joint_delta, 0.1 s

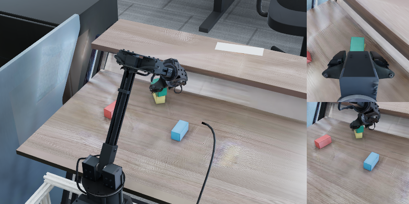R joints -2 33 1 60 43 -97, 456 77 50, 43 57 -70, 80 -60 0, 51. Camera -684 -483 901, 72 37 -58, 46 -89 0

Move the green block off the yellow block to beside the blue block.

R504499502500495496500
